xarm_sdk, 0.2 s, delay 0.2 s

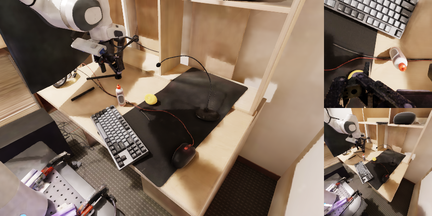R 516 122 225, 3 3 -100, -4 100 3, 88. Camera 89 -464 619, 61 45 -65, 58 -81 -1
arm.set_servo_cartesian([516.0, 122.1, 225.4, 178.3, 1.6, -177.6])
arm.set_gripper_position(846)

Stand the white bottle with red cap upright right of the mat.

arm.set_servo_cartesian([560.5, 152.4, 202.9, 179.9, -0.2, -178.0])
